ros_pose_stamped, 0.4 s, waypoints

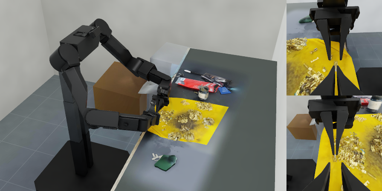R 472 -49 53, 2 90 -43, 100 -2 -1, 20. L 472 -10 56, 0 -91 -42, -100 1 -1, 3. Camera 899 -1475 1213, -27 78 -56, 94 33 0
right_pose: {position: {x: 0.4721, y: -0.0492, z: 0.0526}, orientation: {x: -0.607, y: -0.590, z: -0.378, w: 0.375}}
right_gripper: {position: 0.0197}
left_pose: {position: {x: 0.4717, y: -0.0098, z: 0.0561}, orientation: {x: 0.592, y: -0.601, z: 0.382, w: 0.378}}
left_gripper: {position: 0.0029}

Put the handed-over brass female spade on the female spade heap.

right_pose: {position: {x: 0.4704, y: -0.0381, z: 0.0523}, orientation: {x: -0.603, y: -0.594, z: -0.374, w: 0.379}}
right_gripper: {position: 0.0200}
left_pose: {position: {x: 0.4719, y: -0.0094, z: 0.0556}, orientation: {x: 0.593, y: -0.601, z: 0.381, w: 0.377}}
left_gripper: {position: 0.0000}
